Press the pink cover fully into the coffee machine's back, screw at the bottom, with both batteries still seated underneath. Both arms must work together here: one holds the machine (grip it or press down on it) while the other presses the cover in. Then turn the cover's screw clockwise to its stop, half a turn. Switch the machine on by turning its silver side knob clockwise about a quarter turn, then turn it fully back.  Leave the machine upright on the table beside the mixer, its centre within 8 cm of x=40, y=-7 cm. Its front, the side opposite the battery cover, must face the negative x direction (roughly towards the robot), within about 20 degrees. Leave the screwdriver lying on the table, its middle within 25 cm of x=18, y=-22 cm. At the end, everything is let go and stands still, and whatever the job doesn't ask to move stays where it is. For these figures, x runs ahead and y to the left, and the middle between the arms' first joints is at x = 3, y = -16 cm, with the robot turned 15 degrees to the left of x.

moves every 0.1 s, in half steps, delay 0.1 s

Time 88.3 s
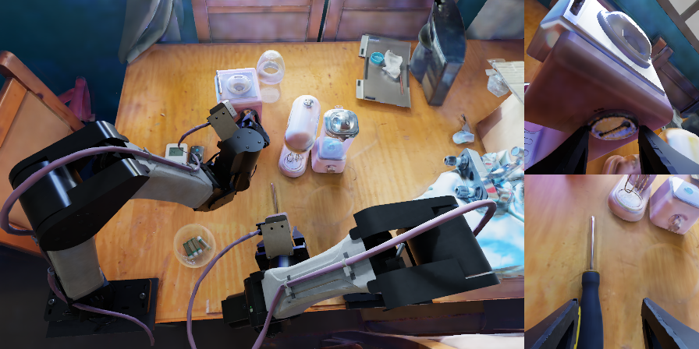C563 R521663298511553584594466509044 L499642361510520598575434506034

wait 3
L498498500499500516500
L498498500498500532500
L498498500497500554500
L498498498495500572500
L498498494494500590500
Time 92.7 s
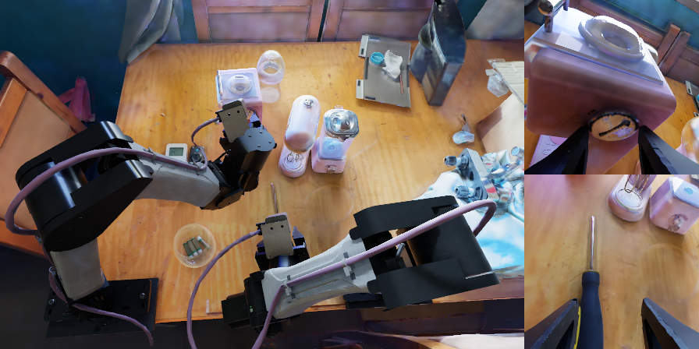C563 R521663298511553584594467509044 L499643361504520598586450506034

L496498502499502450500
L496498502498502470500
L494498502497502486500
L494500504499502492500
L494500504
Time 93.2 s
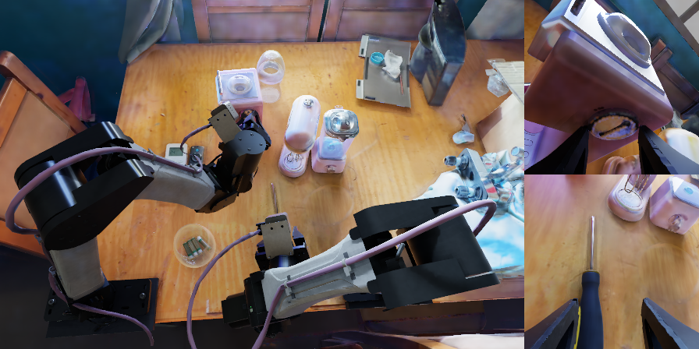C563 R521663298511553584594467509044 L499643361509518598575434506034

L494498504
L494500504
L494500504
L496500502
hold
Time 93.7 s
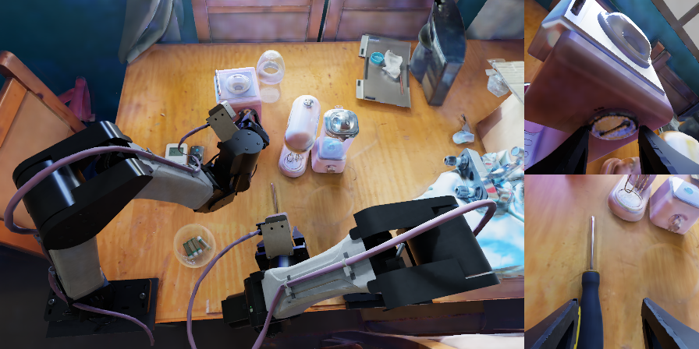C563 R521663298511553584594467509044 L498642362509518598573431506034

hold
hold
hold
L500502498498500504515
L500502498498500504515
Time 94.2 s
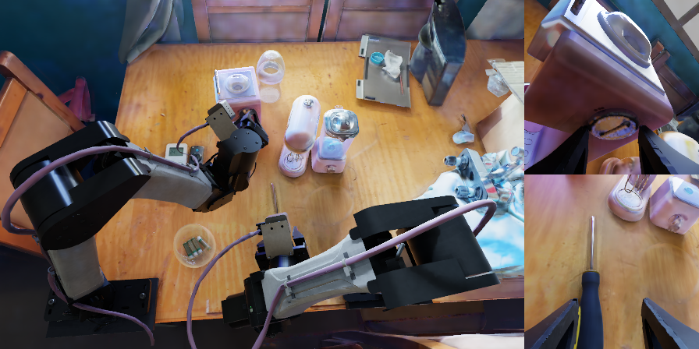C563 R521663298511553584594467509044 L498642362511519598572431506039

L498502498500498504510
hold
hold
hold
L493490480499500508500
L487484459497500512500
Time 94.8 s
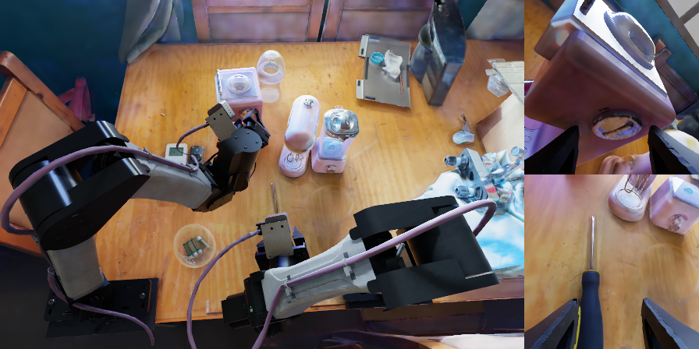C563 R521663298511553584594466509044 L498643361510520598572431506048

L457468453493500524500
L435458456490500533500
R474478528496508500500 L396456471483500547500
R448454557492516499500 L369464480476500557500
R427430580490518501493 L351482485466502564500
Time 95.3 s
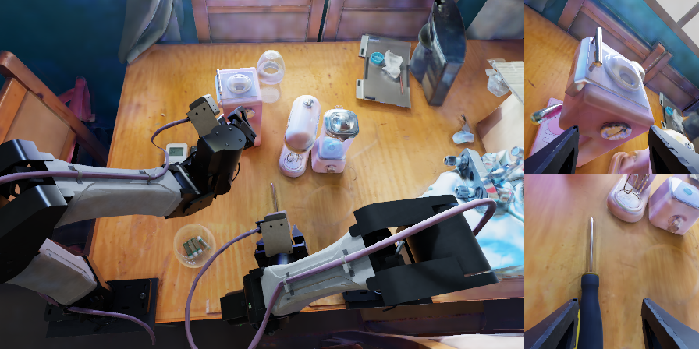C563 R519661302515555582594467505044 L484628355506523597581442509048

R421420585490514501493 L351496481458508567500
R433420584488506499492 L357510473448512569500
R438420586488502499500 L362512469444514565500
R440424588486500501495 L370498464440516556500
R438424590486496505500 L373486456439518550500
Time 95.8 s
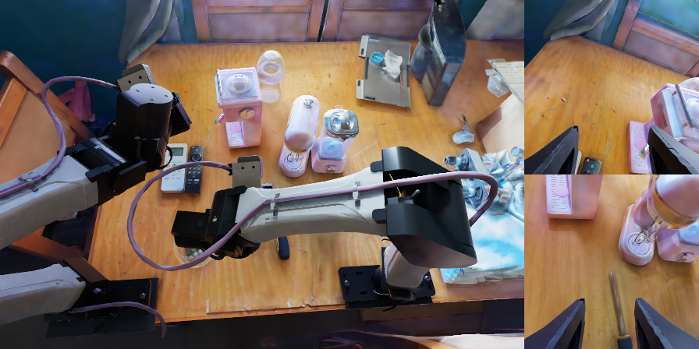C563 R504644321519561577597476495033 L450620353491544590594475522048

R438430592485494509500 L375478446435522542500
R440440594485490509500 L380478436434524534500
R438452600485486513500 L384478425428526526500
R433460606485482519500 L393478417427530517500
R427468614488476525500 L399476414426536503500
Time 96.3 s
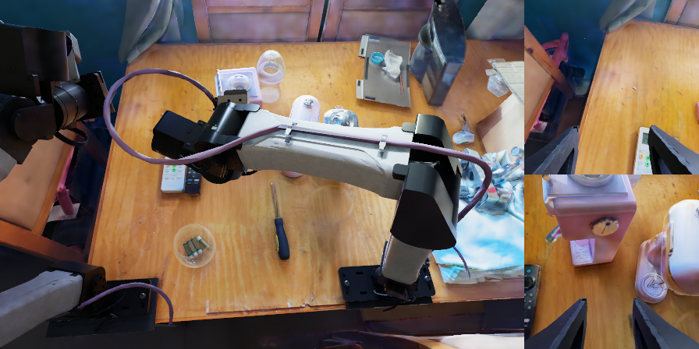C563 R497628342514568572599484496032 L420606344482567572597500525048

R418476619490470531500 L407484412422542491500
R412488625494462536500 L456508433439540488500
R406494632497458540500 L507524454459536485500
R418496595502464534500 L540532472475532486500
R426492555504472526500 L531520488485520489500
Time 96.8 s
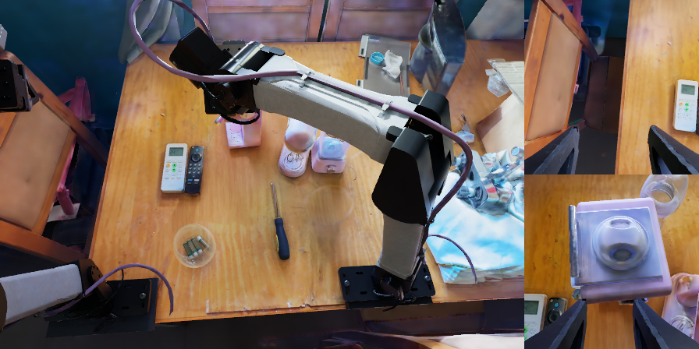C563 R491627366494574567600500508032 L405602333490586551599505512048

R438488522507480518500 L520512499493512492500
R441488508507484514500 L514508505494508494500
R449488509507488514500 L507504508498506496500
R453488509507492512500 L503502508
R461490510507494512500 L502498506
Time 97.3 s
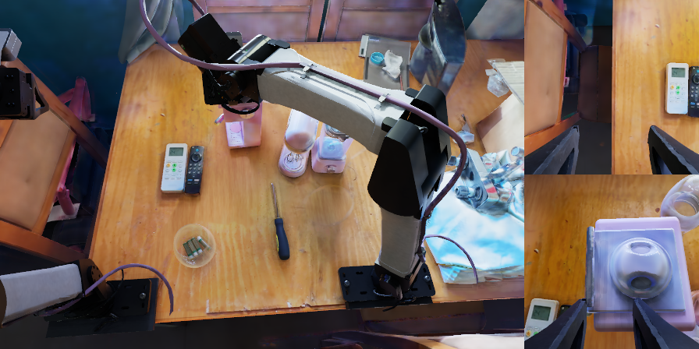C563 R486626367486574566599505516032 L407604333495588547600502507048

R473492508505496508500 L500496504
R488494507504498506500 L500496504
R496496504
hold
hold
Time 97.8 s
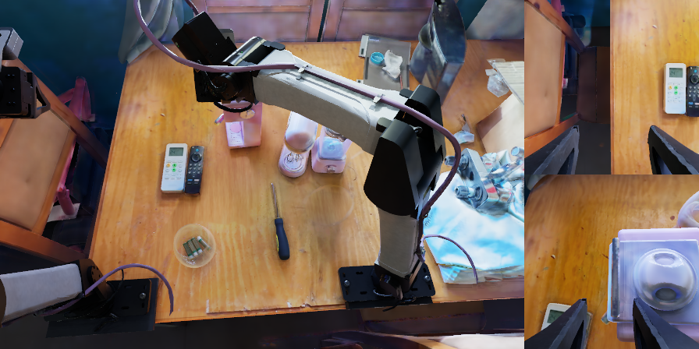C563 R482625368481571568598509518032 L408604333496588548600501506048

R504502500
R504502500
R504502500
R504502500
R504502500
R504502500
R504502500
hold
R504502500
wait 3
R499512510500504498492
R497520518500504498492
R497526524500506500500
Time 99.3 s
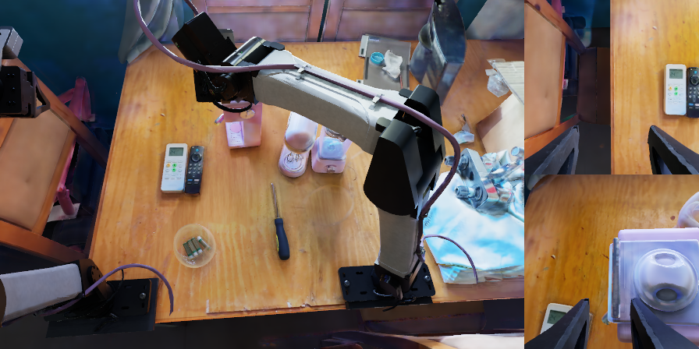C563 R482627369482572567598508518025 L407604333496587549600501506048

R497518524
R498506528504506504500
R496498528506504506500
R494496528506504506500
R495494522506502506500
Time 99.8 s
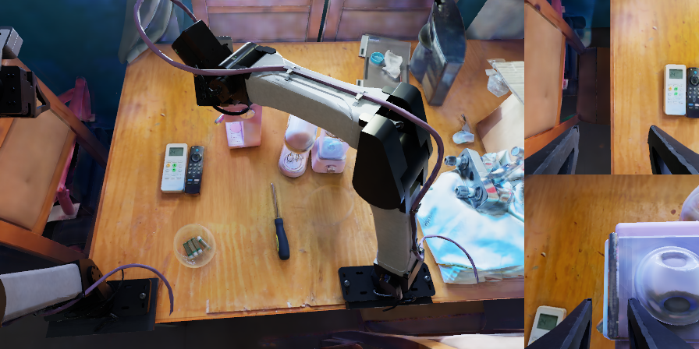C563 R482632371484573566598506517025 L407604333496587549600501506048

R493494520506502504500
R493494520504502504500
R493496520504502504500
R495498520504502504500
R499498514
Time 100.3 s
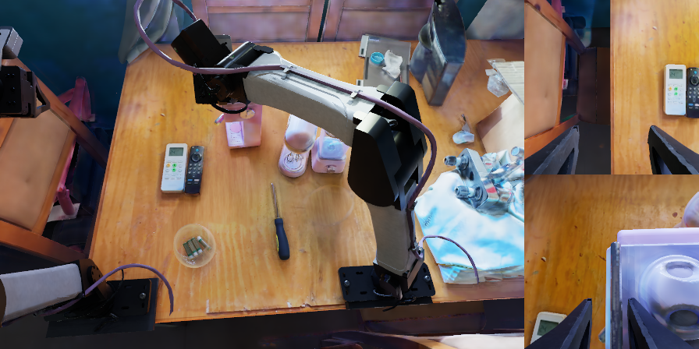C563 R481632373484573567598507516025 L407604333496587549600501506048

R497496512
R497498512
R497498510
R497496510
R497498510
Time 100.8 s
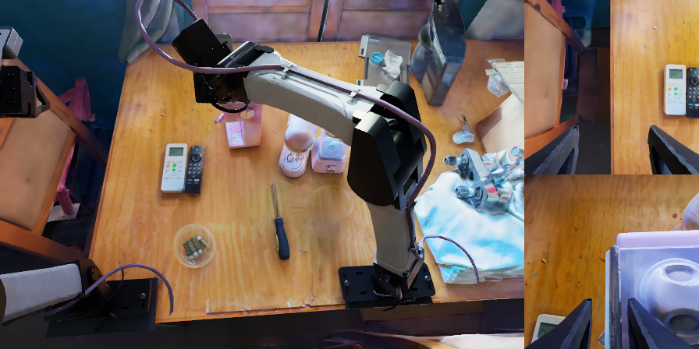C563 R481632374484572567598508516025 L407604333496587549600501506048

R498498506
R498498504
hold
hold
hold
R500498500500498500475
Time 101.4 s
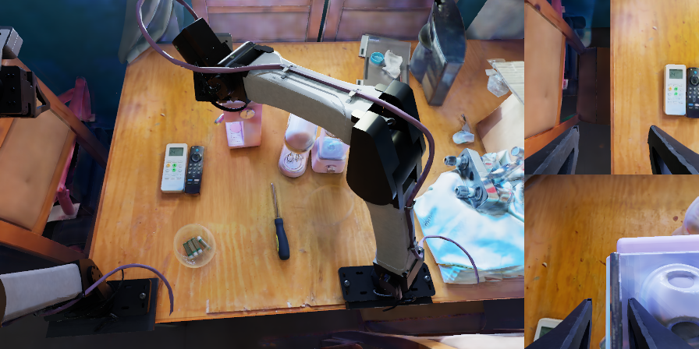C563 R481632374483572568598508515025 L407604333496587549600501506048

R500498500500500500475
R500498500500498500492
R500498498500500500494
R500498498500500500493
R500498498500500500493
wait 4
R500486500
R500474498
R502464492500490500493
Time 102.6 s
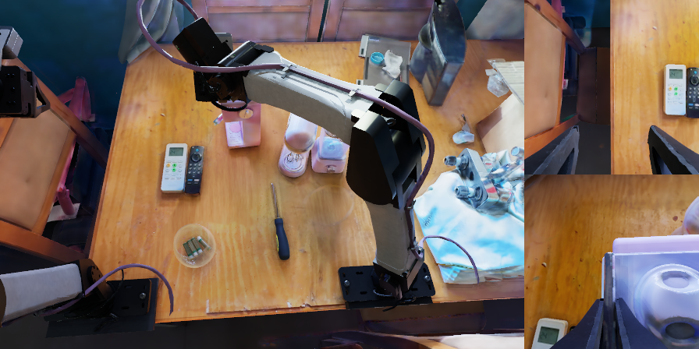C563 R481632374484572567598508516007 L407604333496587549600501506048

R507456486502482500493
R513458481504468502493
R518460469504458504493
R521460457504448504493
R517460455506440504493
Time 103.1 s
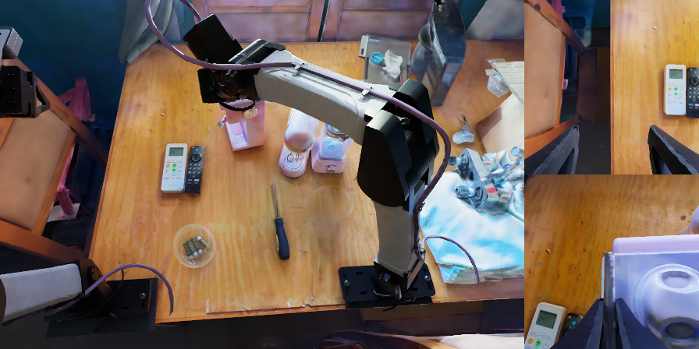C563 R484632371474575561595508531007 L407604333496587549600501506048

R511462453508432506493
R509462450508428506493
R507462446509424509493
R504462442509420509493
R504462440509420511493
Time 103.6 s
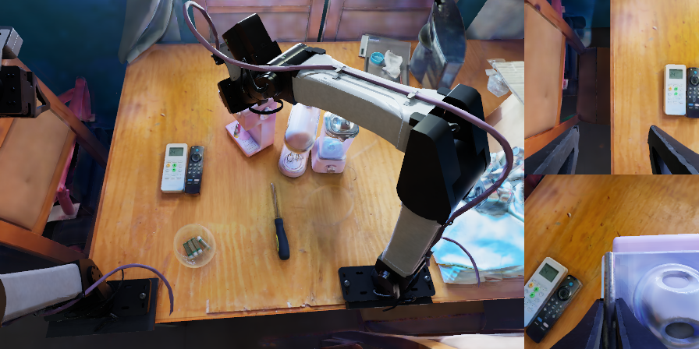C563 R490632364454576546577508563007 L407604333496587549600501506048

R502462438507418510493
R502462434507420512493
R504462432505424512493
R504466432505430512493
R502468434503434512493
